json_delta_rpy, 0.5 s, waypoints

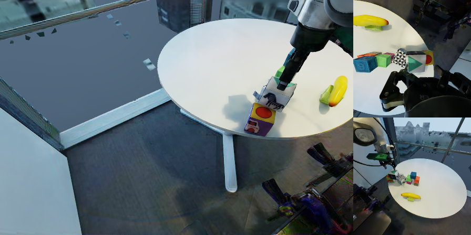R 467 -57 187, 0 -1 -100, -35 94 -1, 88. Camera 275 413 539, 56 -27 -78, -50 -86 -6

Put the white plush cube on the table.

{"arm": {"position": {"x": 8.6, "y": -12.0, "z": -6.1}, "rotation": {"roll": 0.3, "pitch": -0.5, "yaw": 1.9}}}
